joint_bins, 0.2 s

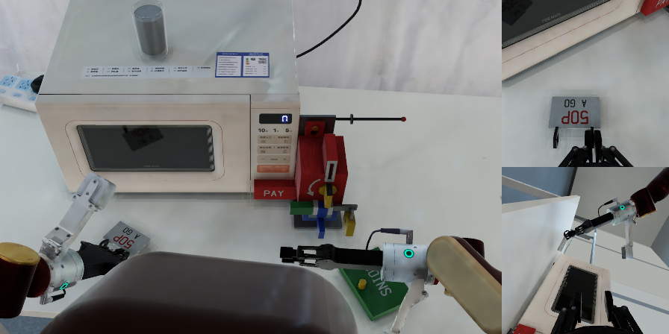R joints 40 43 -58 -73 -88 -45 -50, 434 -45 132, 5 99 -9, -34 11 94, 30. L joints -55 75 83 -112 -79 22 13, 461 244 48, 61 -32 -73, -47 -89 0, 4. Camera -46 -22 939, 63 5 -78, 8 -100 0

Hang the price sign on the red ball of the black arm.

128 129 128 128 128 128 128 103 126 131 129 125 149 124 106 0
